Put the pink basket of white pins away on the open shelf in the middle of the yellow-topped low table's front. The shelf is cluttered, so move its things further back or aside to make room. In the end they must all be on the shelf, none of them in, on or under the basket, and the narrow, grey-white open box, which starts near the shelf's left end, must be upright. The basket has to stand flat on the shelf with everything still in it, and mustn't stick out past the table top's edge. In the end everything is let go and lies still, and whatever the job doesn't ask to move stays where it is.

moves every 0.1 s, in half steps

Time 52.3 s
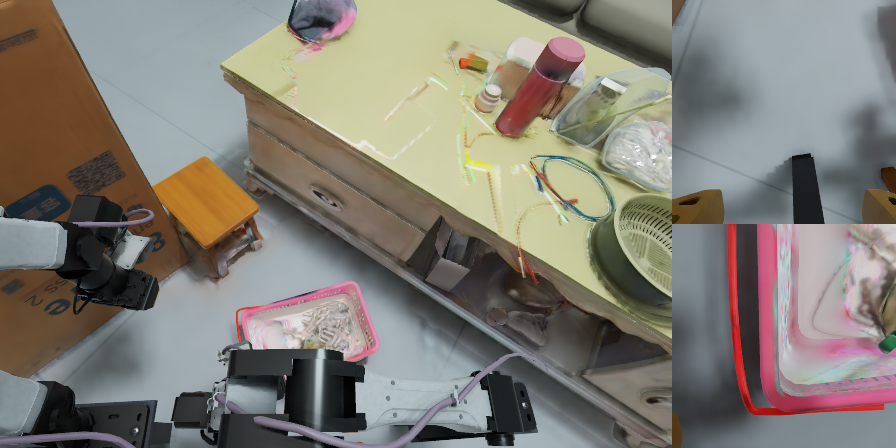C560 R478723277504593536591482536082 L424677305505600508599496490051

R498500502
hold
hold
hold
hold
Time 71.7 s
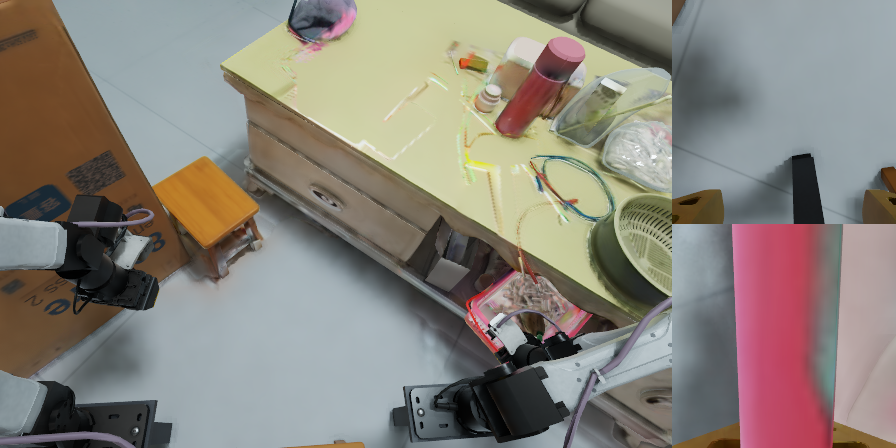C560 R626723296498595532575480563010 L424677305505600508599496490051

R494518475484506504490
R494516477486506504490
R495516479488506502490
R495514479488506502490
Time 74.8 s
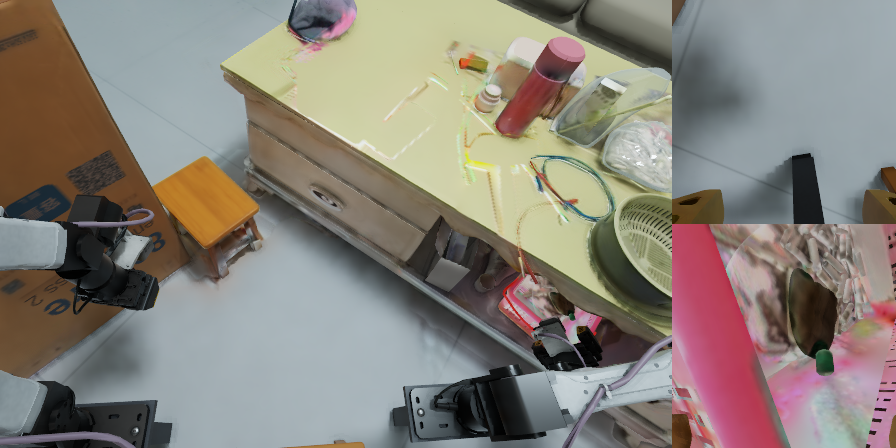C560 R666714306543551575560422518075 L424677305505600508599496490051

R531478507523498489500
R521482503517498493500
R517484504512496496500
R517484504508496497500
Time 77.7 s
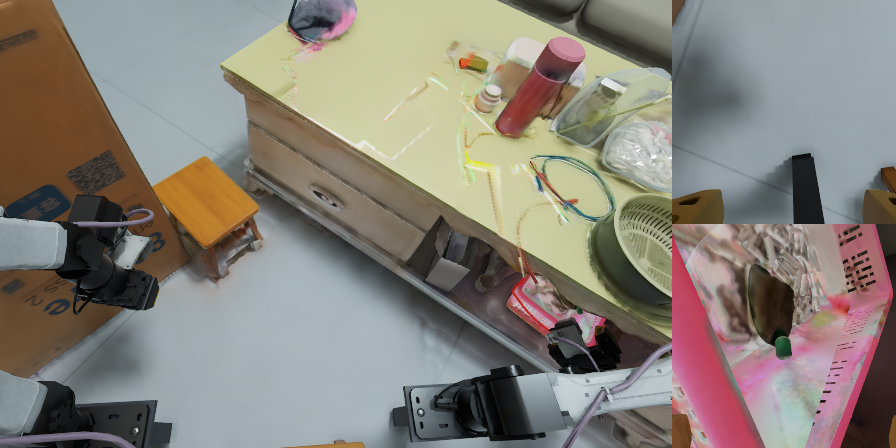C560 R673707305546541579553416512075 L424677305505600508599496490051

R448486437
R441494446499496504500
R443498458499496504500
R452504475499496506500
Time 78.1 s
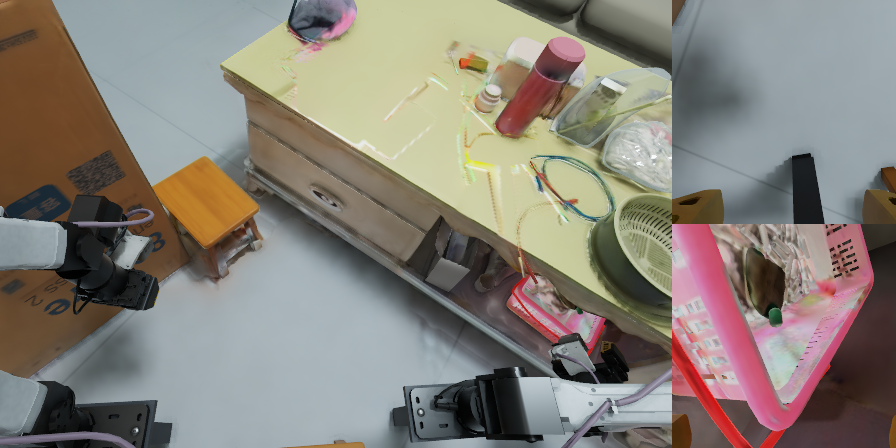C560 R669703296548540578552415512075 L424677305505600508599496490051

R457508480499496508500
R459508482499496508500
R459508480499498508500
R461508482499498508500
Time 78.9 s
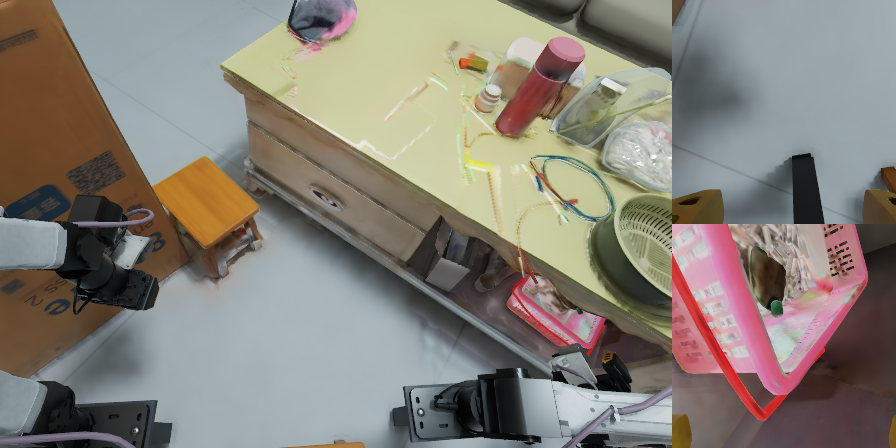C560 R666700290547540579551415512075 L424677305505600508599496490051

R464512491499498510500
R467514497499500510500
R470516500499500508500
R468518501501500510500
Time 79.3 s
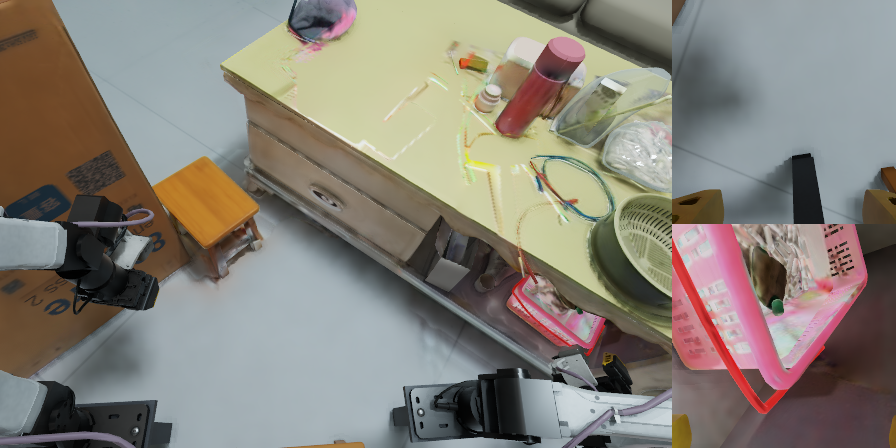C560 R665700289547540579551415513075 L424677305505600508599496490051

R470518500501500510500
R470518500499500510500
R474518500499500510500
R480516499499500508500
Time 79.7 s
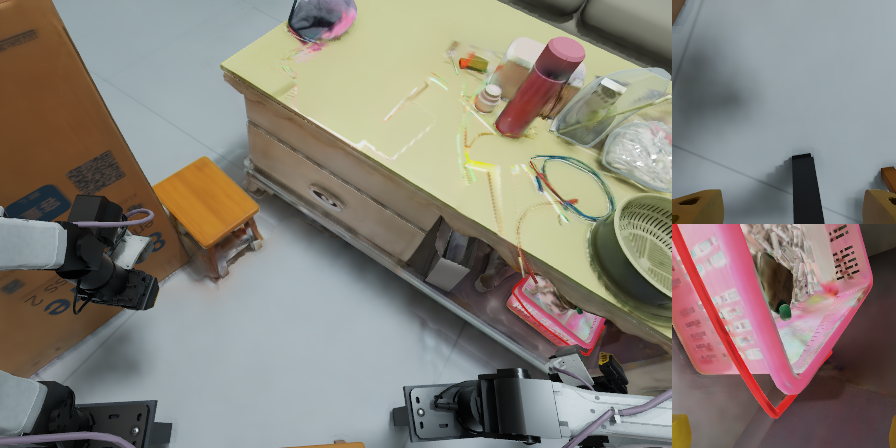C560 R663700289546541579553416513075 L424677305505600508599496490051

R488512500
R490510499
R492510501
R494508501
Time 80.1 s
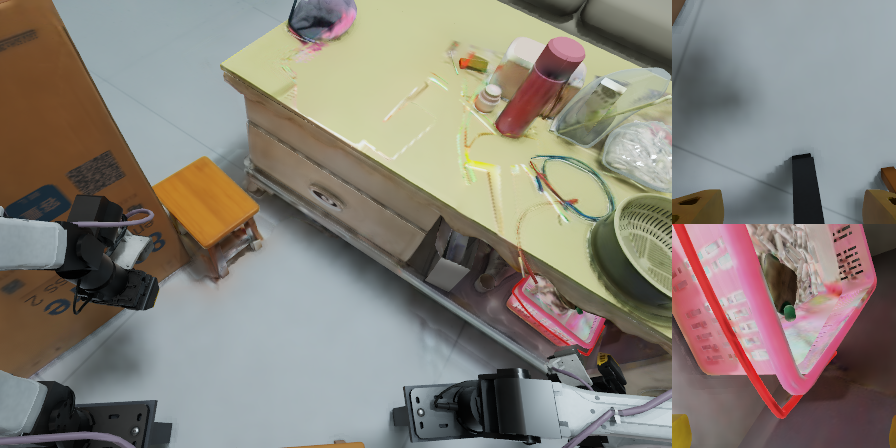C560 R662701289545541579553417513075 L424677305505600508599496490051

R494508501
R496508501
R496506501
hold
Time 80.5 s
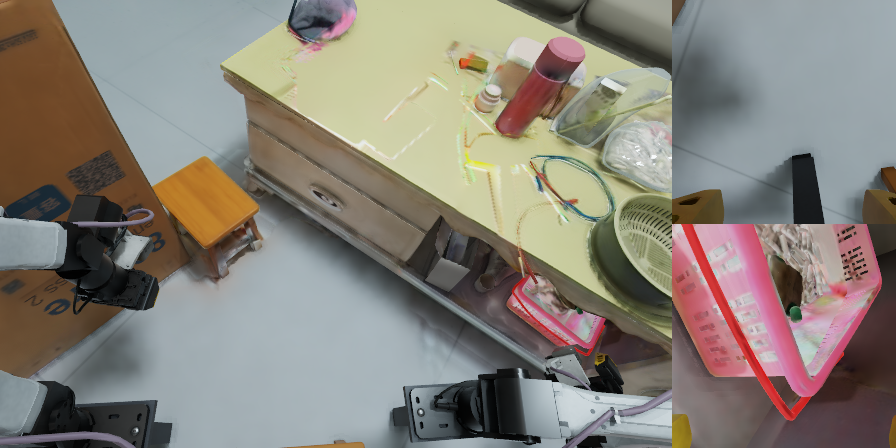C560 R661702289545542579555417513075 L424677305505600508599496490051

hold
hold
hold
hold
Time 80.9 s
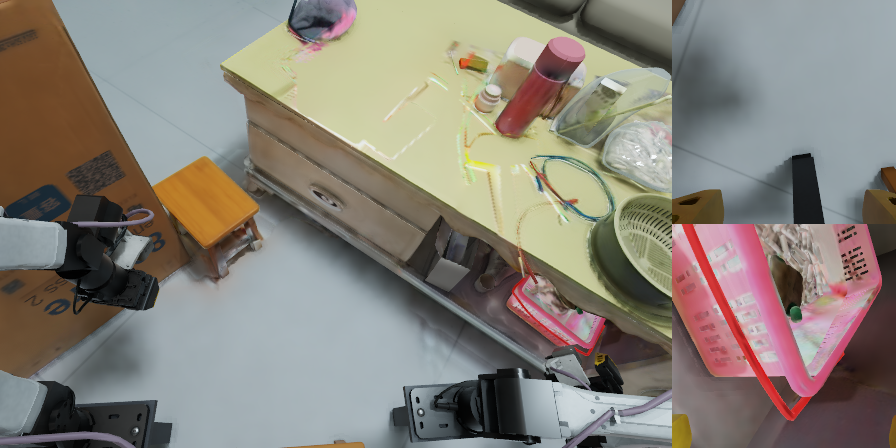C560 R661702289545542579555417513075 L424677305505600508599496490051

hold
hold
hold
hold
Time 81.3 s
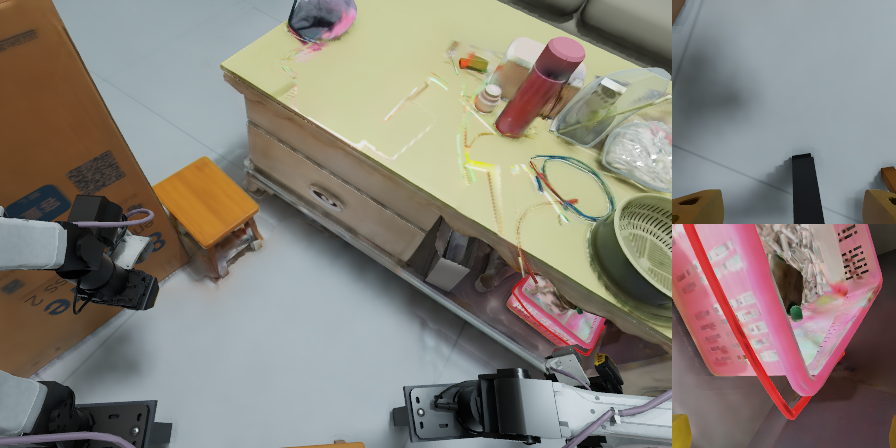C560 R661702289545542579555417513075 L424677305505600508599496490051

hold
hold
hold
hold
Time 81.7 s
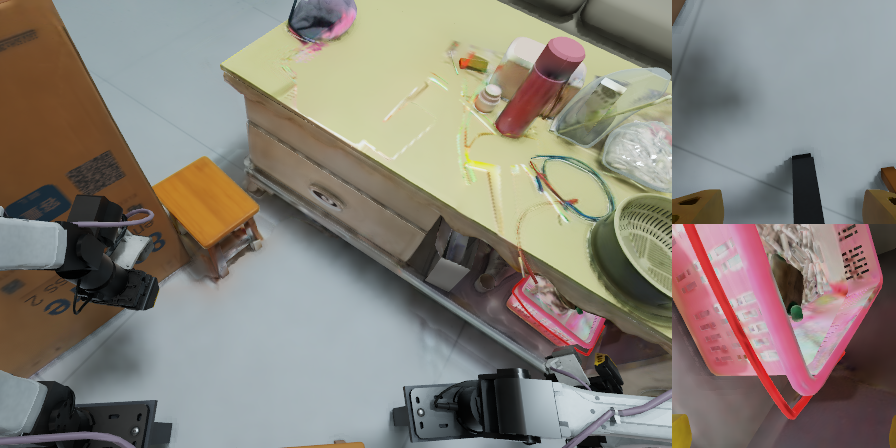C560 R661702289545542579555417513075 L424677305505600508599496490051

done
